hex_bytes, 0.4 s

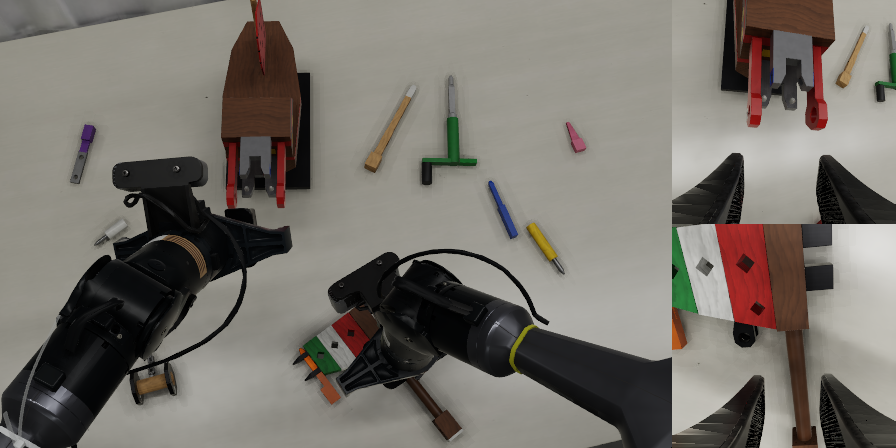R 74 842 135, 1 100 -5, 85 2 53, 29. L -108 696 246, 19 79 58, 97 -23 -1, 39. Camera 904, 0 94 33, 100 0 0

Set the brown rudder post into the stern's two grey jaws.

7FB7F384F7F981D798B937FF804802800800800997
